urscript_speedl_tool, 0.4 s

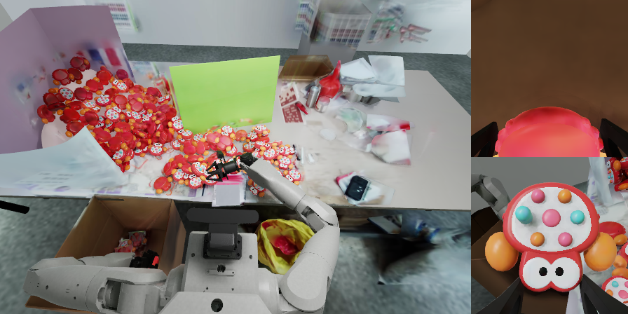R -117 923 624, -94 13 -33, -26 37 89, 50. L -455 1466 346, 34 92 20, -28 30 -91, 88. Camera 1097, 2 78 63, 100 -2 0

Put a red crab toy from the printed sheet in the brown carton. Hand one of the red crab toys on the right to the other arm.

speedl(in_tool([0.000, 0.001, -0.001, 0.00, 0.00, -0.01]), a=5) # right
rq_move(155) # right
speedl(in_tool([0.006, 0.004, 0.001, 0.00, -0.01, 0.00]), a=5) # left
rq_move(69) # left
